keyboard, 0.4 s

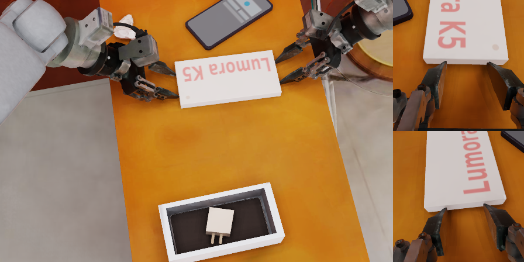R 162 912 536, -68 72 -11, -15 1 99, 44. L -45 911 505, 69 72 10, 14 0 -99, 47. Camera 925, 0 91 41, 100 0 0

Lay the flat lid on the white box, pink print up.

R> a4 r1 s1 L> d3 r1 w1
